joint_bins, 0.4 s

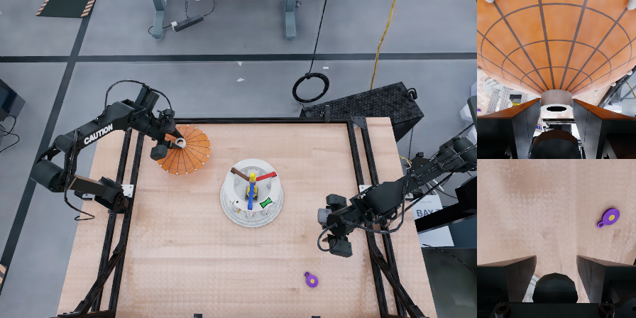R joints 28 63 43 -48 1 36, -108 -247 125, -15 33 -93, -98 10 19, 48. L joints 62 79 51 -43 35 60, 199 237 142, -5 -62 -78, 100 -7 -1, 36. Camera -265 1 1040, 41 3 -91, 1 -100 -2

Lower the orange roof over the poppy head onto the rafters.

139 143 135 124 128 146 172 114 126 137 123 124 118 0
